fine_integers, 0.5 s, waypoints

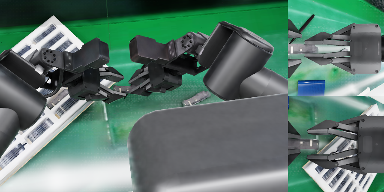R 368 46 90, 0 64 -77, 100 0 -1, 18. L 368 91 97, 0 -70 -71, -100 0 0, 38. Camera 45 66 881, 35 -4 -94, -11 -99 0
36808,4557,8968,-18196,-18088,-6545,1834,36836,9144,9694,17622,-17623,7251,3846

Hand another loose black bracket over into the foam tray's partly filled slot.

36835,4588,8975,-18189,-18105,-6573,0,36919,9119,9530,17580,-17674,7209,0
